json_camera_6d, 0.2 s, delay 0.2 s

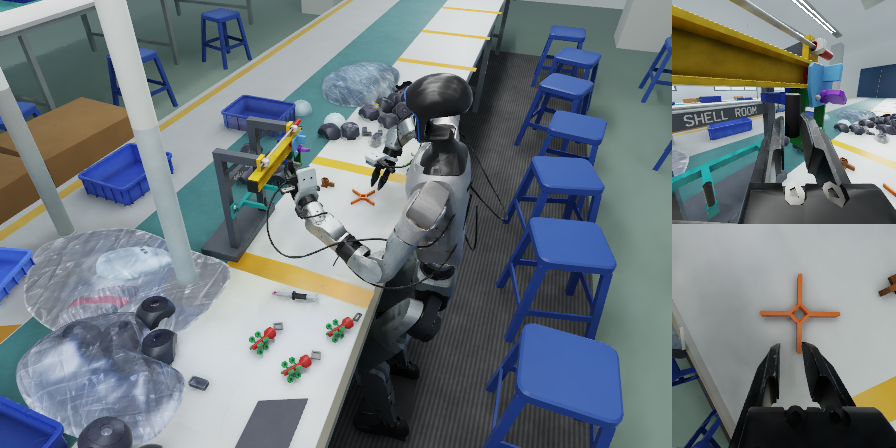R 131 -125 1516, -37 88 28, -65 -47 60, 21. L -122 -144 1230, -43 -78 45, 89 -28 37, 14. Camera 893, 0 -78 -63
{"right": {"position": [0.131, -0.125, 1.516], "rotation": [-0.661, -0.040, -0.750, -0.651, -0.466, 0.599], "gripper": 0.021}, "left": {"position": [-0.122, -0.144, 1.230], "rotation": [0.163, -0.557, -0.814, 0.888, -0.278, 0.367], "gripper": 0.014}}

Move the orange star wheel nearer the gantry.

{"right": {"position": [0.135, -0.125, 1.519], "rotation": [-0.675, -0.038, -0.737, -0.640, -0.468, 0.610], "gripper": 0.022}, "left": {"position": [-0.122, -0.144, 1.230], "rotation": [0.163, -0.557, -0.815, 0.887, -0.279, 0.368], "gripper": 0.000}}
